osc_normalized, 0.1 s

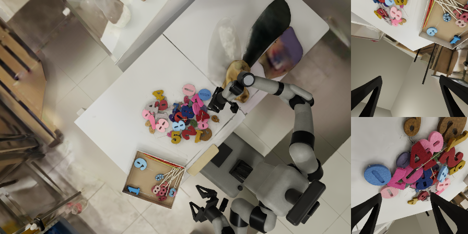R 461 -146 126, 24 35 -90, -20 93 31, 78. L 280 250 351, 76 -1 -64, -34 84 -42, 89. Camera 517 95 1366, 3 -5 -100, -78 -63 0

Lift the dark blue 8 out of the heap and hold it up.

[0.040, 0.074, 0.000, -0.051, -0.003, 0.039, -0.73, 0.000, 0.000, 0.000, 0.000, 0.000, 0.000, -0.98]
